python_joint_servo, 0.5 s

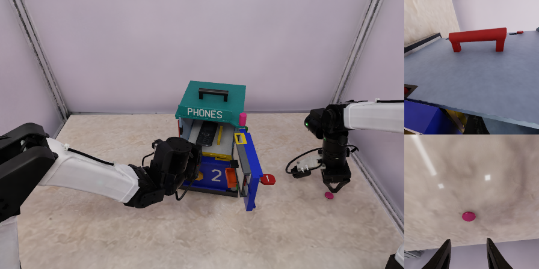R joints 12 105 73 -63 14 -67, 308 -377 63, -5 -25 -97, 98 -18 0, 45. L joints -56 109 59 33 -32 -97, 363 18 158, 89 -38 -26, 22 -15 96, 0. Camera -174 19 664, 76 -2 -65, -2 -100 0
right.servo_j([0.208, 1.826, 1.271, -1.103, 0.243, -1.169])
right.gripper.move(0.045)
left.servo_j([-0.976, 1.909, 1.032, 0.574, -0.555, -1.688])
left.gripper.move(0.000)

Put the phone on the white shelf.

left.servo_j([-0.952, 1.950, 1.087, 0.589, -0.523, -1.660])
